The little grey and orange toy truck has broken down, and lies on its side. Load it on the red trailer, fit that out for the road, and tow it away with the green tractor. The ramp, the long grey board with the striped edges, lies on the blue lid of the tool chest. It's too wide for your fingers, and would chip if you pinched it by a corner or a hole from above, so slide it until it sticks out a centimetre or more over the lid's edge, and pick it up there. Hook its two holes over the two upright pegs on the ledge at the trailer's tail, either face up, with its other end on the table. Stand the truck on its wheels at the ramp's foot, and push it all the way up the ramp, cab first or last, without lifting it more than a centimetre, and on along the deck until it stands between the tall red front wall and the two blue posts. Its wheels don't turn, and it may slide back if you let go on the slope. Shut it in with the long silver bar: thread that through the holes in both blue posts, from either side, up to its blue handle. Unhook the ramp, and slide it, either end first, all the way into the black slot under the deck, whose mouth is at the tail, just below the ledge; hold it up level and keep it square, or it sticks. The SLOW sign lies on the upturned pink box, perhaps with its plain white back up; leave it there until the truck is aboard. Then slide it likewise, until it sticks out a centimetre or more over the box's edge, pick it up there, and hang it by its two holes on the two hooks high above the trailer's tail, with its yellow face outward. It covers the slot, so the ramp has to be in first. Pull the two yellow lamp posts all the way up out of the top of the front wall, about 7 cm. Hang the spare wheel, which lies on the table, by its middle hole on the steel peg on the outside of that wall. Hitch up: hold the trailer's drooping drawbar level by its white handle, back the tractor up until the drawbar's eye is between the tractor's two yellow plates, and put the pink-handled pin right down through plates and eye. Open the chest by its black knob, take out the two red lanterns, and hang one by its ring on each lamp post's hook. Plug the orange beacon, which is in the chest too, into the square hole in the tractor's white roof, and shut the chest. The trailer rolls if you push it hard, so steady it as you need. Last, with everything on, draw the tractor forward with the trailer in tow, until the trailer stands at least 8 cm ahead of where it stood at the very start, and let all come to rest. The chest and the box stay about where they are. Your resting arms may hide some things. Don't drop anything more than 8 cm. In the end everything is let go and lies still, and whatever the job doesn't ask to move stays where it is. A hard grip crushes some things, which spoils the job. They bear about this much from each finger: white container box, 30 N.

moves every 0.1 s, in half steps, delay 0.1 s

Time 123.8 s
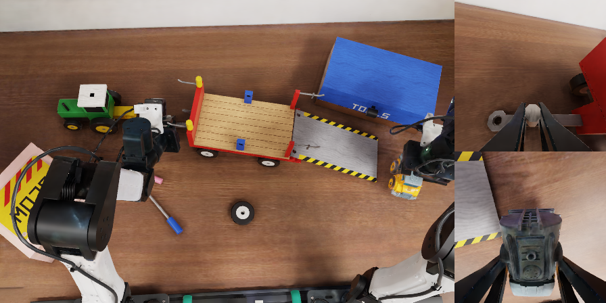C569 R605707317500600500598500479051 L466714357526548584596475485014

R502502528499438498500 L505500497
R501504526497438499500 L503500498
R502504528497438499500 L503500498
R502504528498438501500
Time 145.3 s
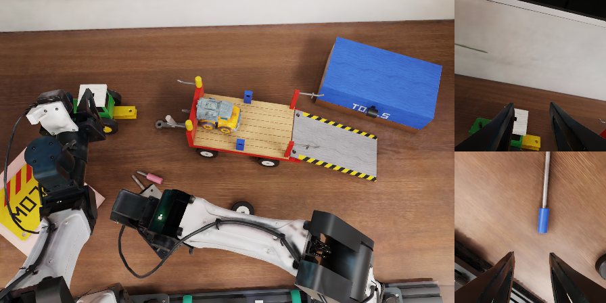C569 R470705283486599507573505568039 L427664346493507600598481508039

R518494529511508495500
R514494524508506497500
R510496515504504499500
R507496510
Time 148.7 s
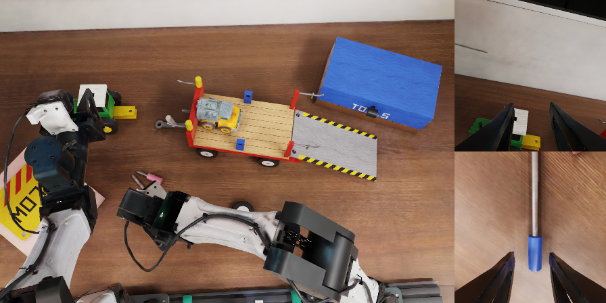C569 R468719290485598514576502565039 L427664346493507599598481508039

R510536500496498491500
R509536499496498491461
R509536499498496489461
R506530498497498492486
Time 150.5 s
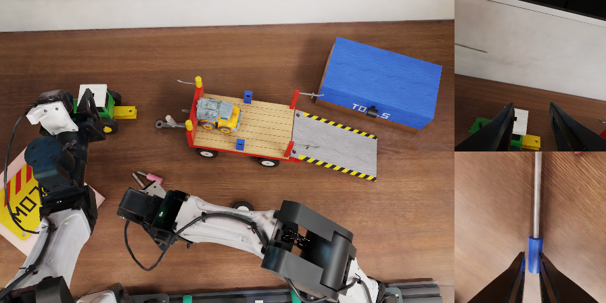C569 R468721290486598513576502566028 L427664346493507599598481508039

R504512499
hold
hold
R502474499
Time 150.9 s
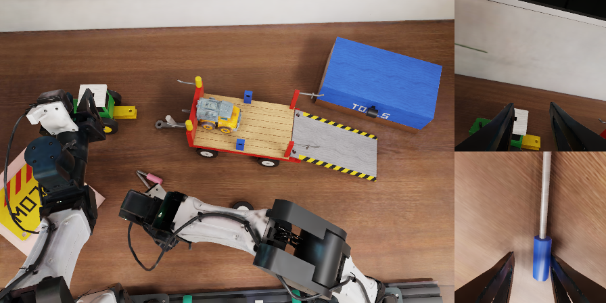C569 R470724290489599512575500566039 L427664346493507599598481508039

R505450494
R504426492
R497402492503500508500
R482374498506500515500
R472352502509502520500
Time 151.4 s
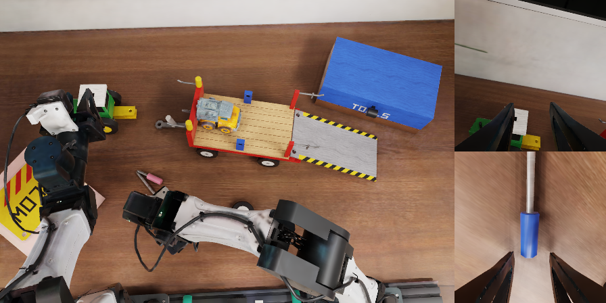C569 R476720287499600508575495566039 L427664346493507599598481508039

R467376505510502522500
R469412504509502520500
R477442501507500517500
R480450499506500513500
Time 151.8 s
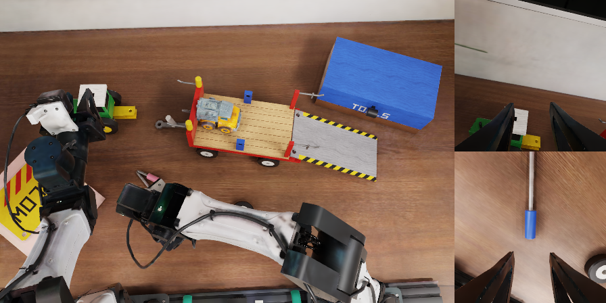C569 R474711288495599510575497566039 L427664346493507599598481508039

R480450499506500513500
R480450499506500513500
R480454499506500513500
R486464500504500509500
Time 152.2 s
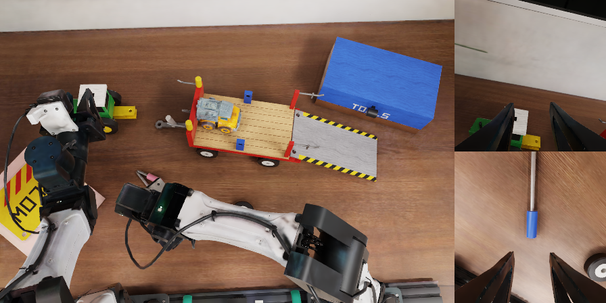C569 R473707288491599511575499566039 L427664346493507599598481508039

R494482502
hold
R501504502
hold
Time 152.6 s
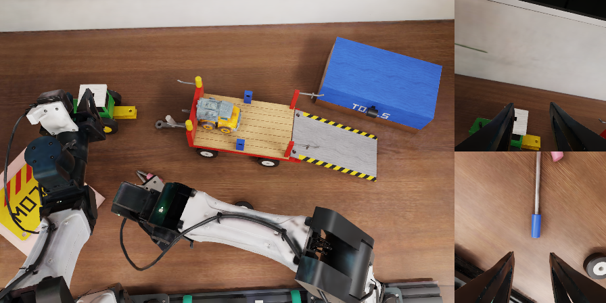C569 R472704288489599512575500566039 L427664346493507599598481508039

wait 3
R500504500
R502504499
R500504500
R502504499
R502504499
R500506500
R500504500
R502504499
R500504500
R500504500
R500534507
R499560513500502500500
R505568511
R524580507497502488500
R522572507498502489500
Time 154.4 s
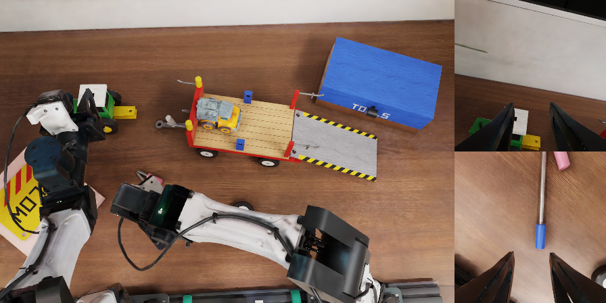C569 R469710289486598514575502566039 L427664346493507599598481508039

R520566508497502492500
R523558509497502492500
R523552509497502492500
R522548507497502492500
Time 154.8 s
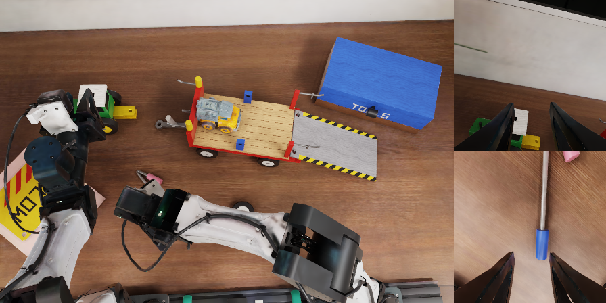C569 R468716290485598514576502565039 L427664346493507599598481508039

R522546507497500492500
R522546507496500491500
R523546506497500492500
R521544505497500492500
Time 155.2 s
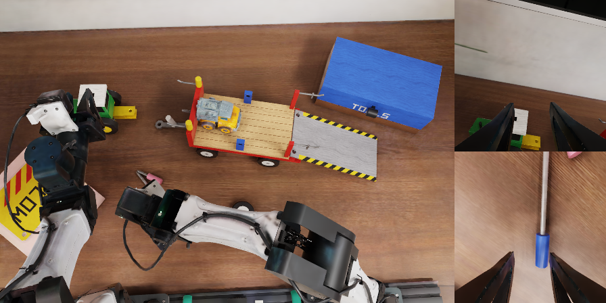C569 R468719291486598514576502565039 L427664346493507599598481508039

R522540504497500492500
R522536504497500492500
R522530504497500492500
R524528503497500492500
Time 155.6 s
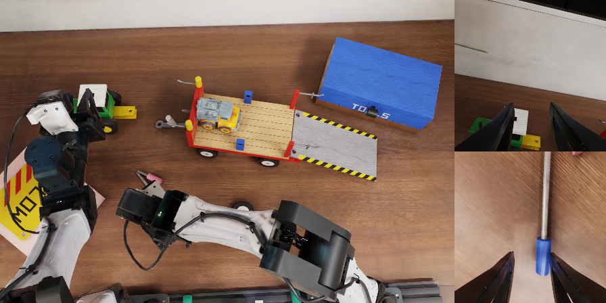C569 R468721291486598514576502565039 L427664346493507599598481508039

R524528503497500492500
R524528503497500492460
R524526503497500492460
R520524501495500493485
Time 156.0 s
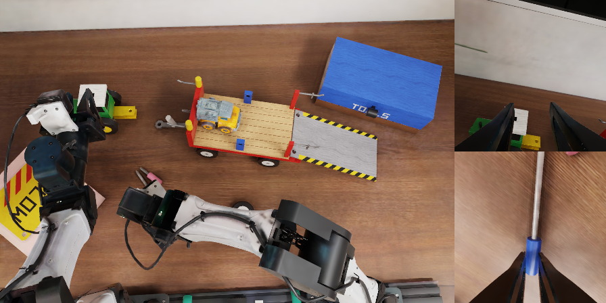C569 R468720291486598515576502565000 L427664346493507599598481508039

R522530497494500492500
R522530497494500492500
R522530497496500491500
R522530497496500491500
R522530497496500491500
R522530497497500492500
R522530497497500492500
R522530497496500491500
R522530497496500491500
R522530497496500491500
R522530497496500491500
R522528497496500491540
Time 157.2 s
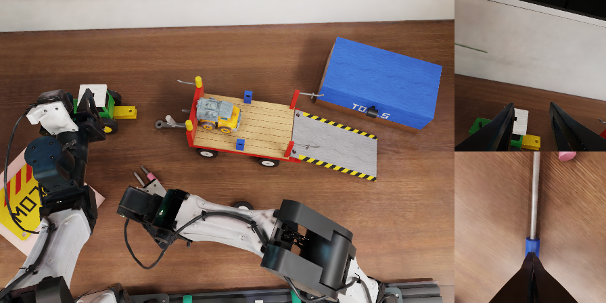C569 R468720291485598515576502565000 L427664346493507599598481508039

R522530497496500491540
R521528498496500491523
R510510500
hold
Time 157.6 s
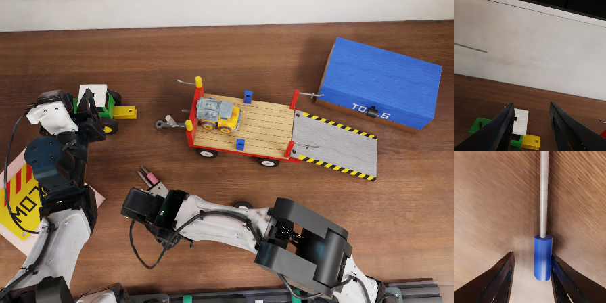C569 R471724291490599513576500565039 L427664346493507599598481508039

hold
R503474498
R508450494
R507424493
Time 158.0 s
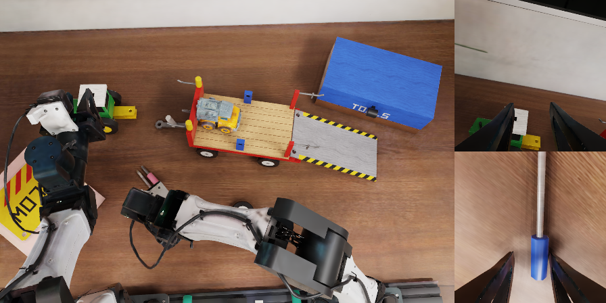C569 R471724291491599512576499565039 L427665346493507599598481508039

R497400495501500509500
R480372499505500518500
R467352501509500523500
R465376502510502525500
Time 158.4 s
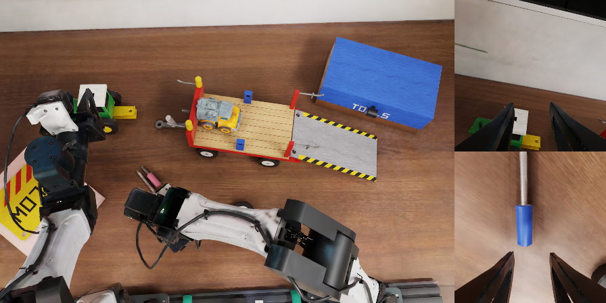C569 R478716288499600509576495565039 L427665346493507599598481508039

R466410506509502523500
R473440504505502518500
R475446502506502515500
R475446502506502515500
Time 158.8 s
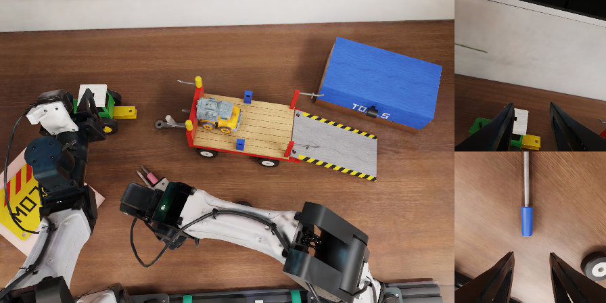C569 R477711289496599510576496565039 L427665346493507599598481508039

R475446502506502515500
R477452501506500515500
R484464499503500512500
R491482497
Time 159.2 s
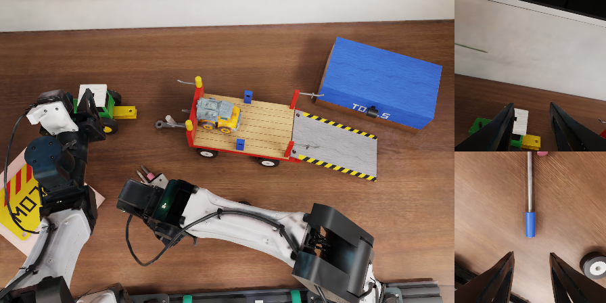C569 R474705290490599513577500564039 L427665346493507599598481508039

R495498496
R498504497
R499504498
hold
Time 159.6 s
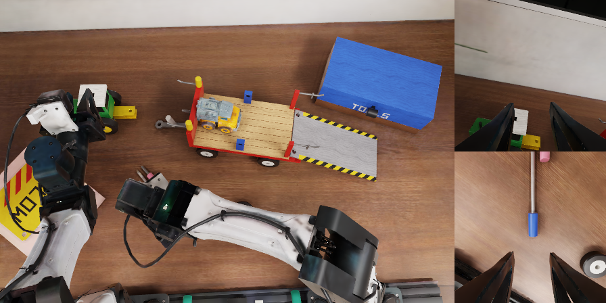C569 R473704289489599513577500564039 L427665346493507599598481508039

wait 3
R502504499
R502504499
R502504499
R502504499
R502504499
R502504499
R502504499
hold
hold
R499532506
R497558509
R506566508497498492500
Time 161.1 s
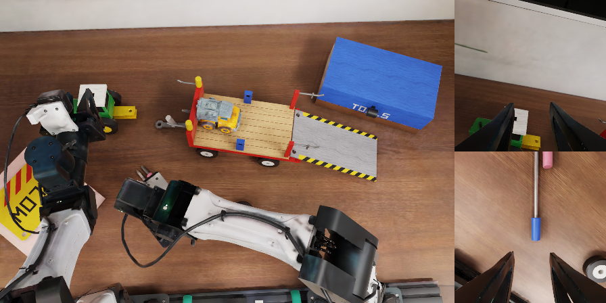C569 R470705290484598515577503564039 L427665346493507599598481508039

R515578507497498488500
R514576510497498488500
R516572509497500488500
R516562506497500488500
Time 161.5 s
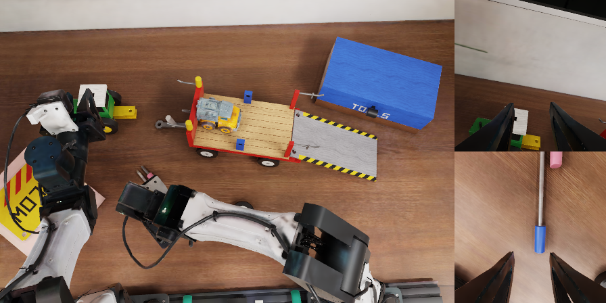C569 R469713291485598514576502565039 L427665346493507599598481508039

R517556508496500491500
R517552508497500492500
R518550509496500491500
R520550508497502488500
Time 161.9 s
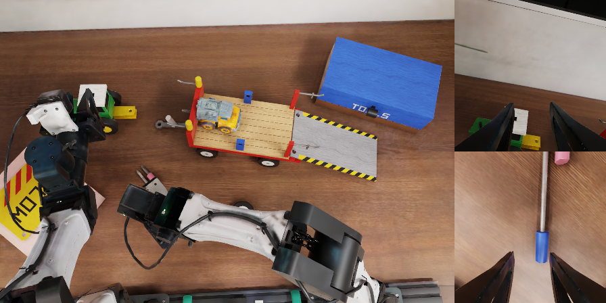C569 R469716291484598514575503566039 L427665346493507599598481508039

R519548506498502489500
R516546509497502492500
R517544508497502492500
R521540505498502489500
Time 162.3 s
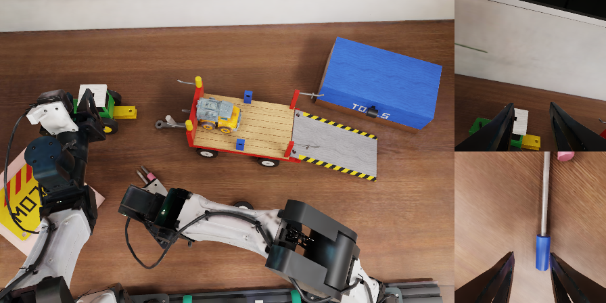C569 R468719291484598514575503566039 L427665346493507599598481508039

R522536504497502488500
R522532504498502489500
R521530505498502489500
R521530505498502489460
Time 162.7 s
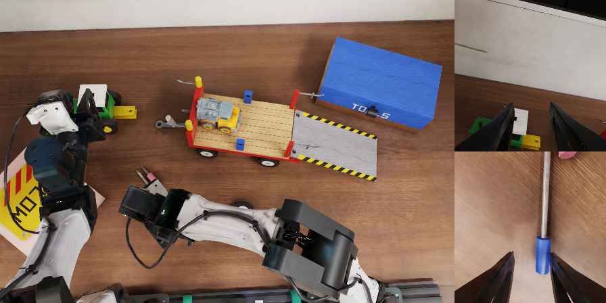C569 R468720291485598514575502566039 L427665346493507599598481508039

R521530505498502489460
R519526504497500492485
R520528501496500491500
R520530501496500491500
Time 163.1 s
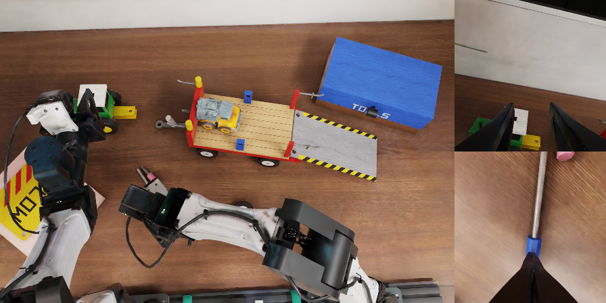C569 R468720292485598514575502566000 L427665346493507599598481508039

R520530501496500491500
R520530501496502491500
R520530501496502491500
R520530501498502489500
R520530501498502489500
R520528501498502489500
R520530501498500489500
R520528501498500489500
R520530501498502489500
R520528501498502489540
R520530501498502489540
R520530501499500491523
R517516503498502494500
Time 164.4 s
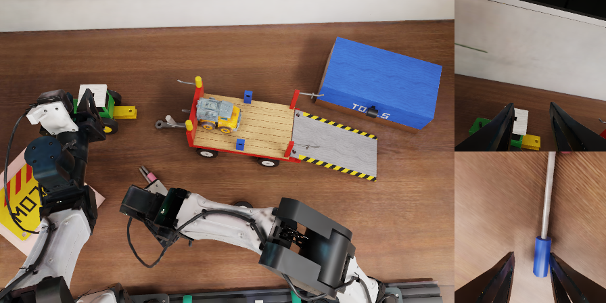C569 R470723291488599512575501566039 L427665346493507599598481508039

R506504505
R501500504
R502476499
R504450495
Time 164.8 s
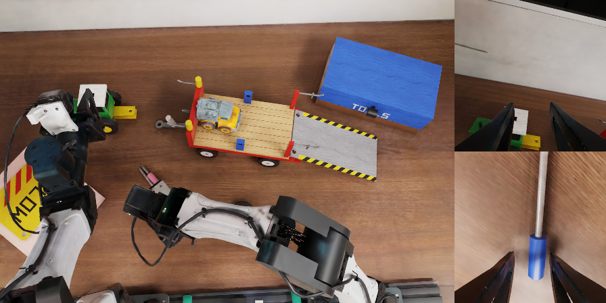C569 R471724292489599512576500565039 L427665346493507599598481508039

R503424493
R492400496504500509500
R478374500507500517500
R472358505510500522500
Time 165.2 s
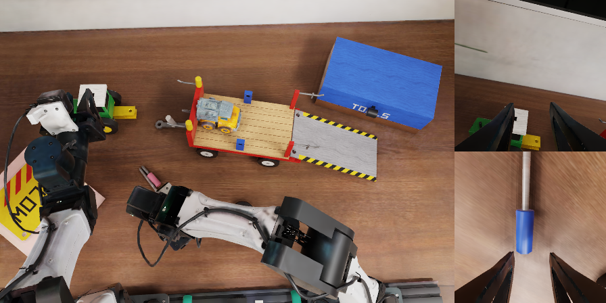C569 R478718289498600508576496565039 L427665346493507599598481508039

R472388505509500520500
R472422505508500519500
R477450501507500514500
R480456499506500513500
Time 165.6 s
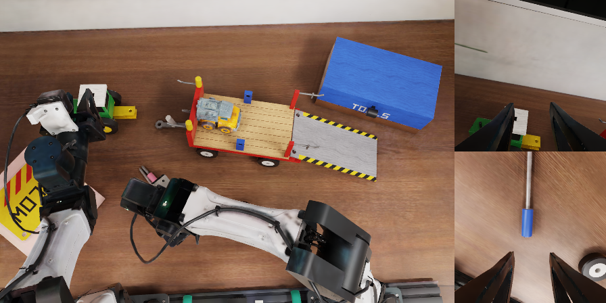C569 R476710290495599510576497565039 L427665346493507599598481508039

R480458499506500513500
R480458499505500514500
R480460499503500512500
R483468500504500509500
R489484498
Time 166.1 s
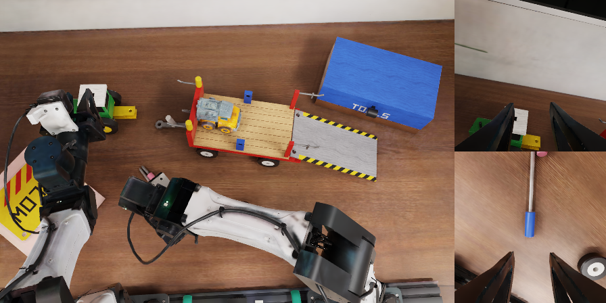C569 R474705290489599513576500565039 L427665346493507599598481508039

hold
hold
hold
hold
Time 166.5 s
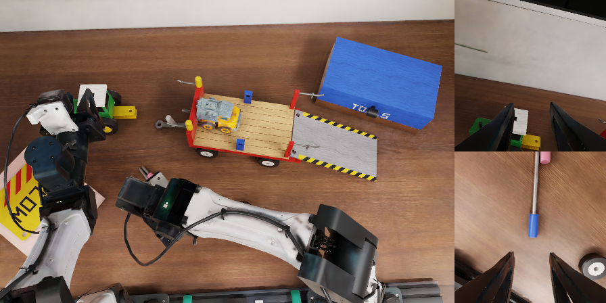C569 R474704290489599513576500565039 L427665346493507599598481508039

R499532506500504500500
R495558511
R501568509498506497500
R519586504494506487500
R521594505494506485500
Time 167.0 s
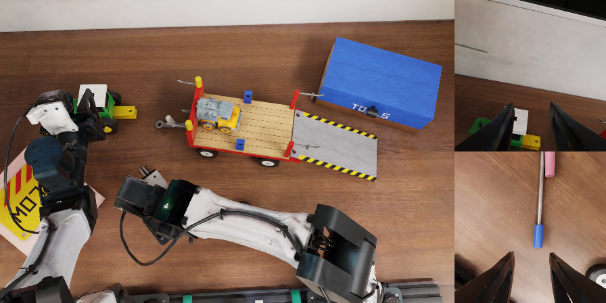C569 R469706292483597515577503564039 L427665346493507599598481508039

R522594504494506485500
R524584503494504485500
R527574504494504487500
R524568503495502489500
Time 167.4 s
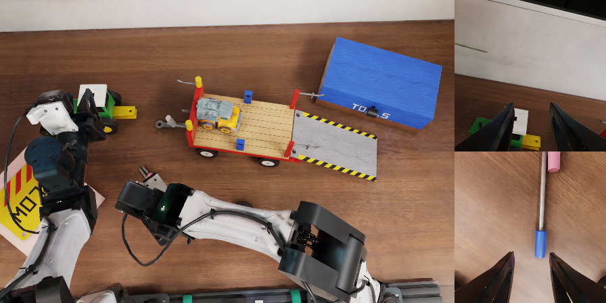C569 R468713292484598515577503563039 L427665346493507599598481508039

R526568502494502487500
R527570501495502486500
R527570501495502486500
R528568502495502486500
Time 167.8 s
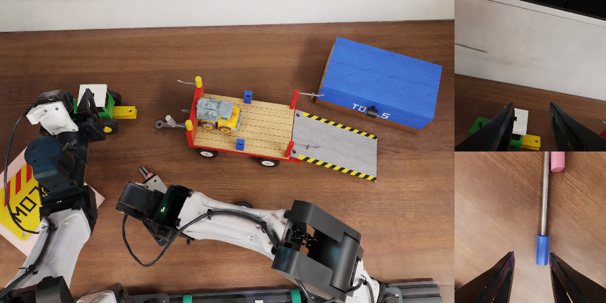C569 R468716292483597515577503563039 L427665346493507599598481508039

R528564502494502487500
R530558501494502487500
R530554501494502487500
R529552500494502487500
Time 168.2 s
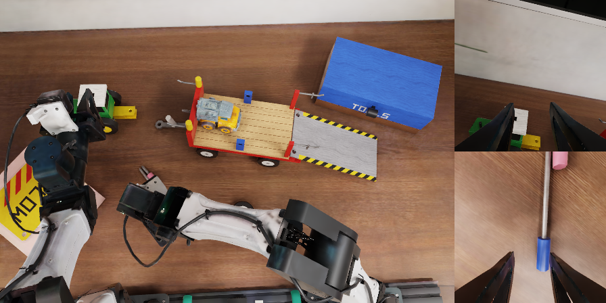C569 R468718292484597515577503563039 L427665346493507599598481508039

R529552500494502487500
R530550501494502487461
R530550501494502487461
R526542499495502489485
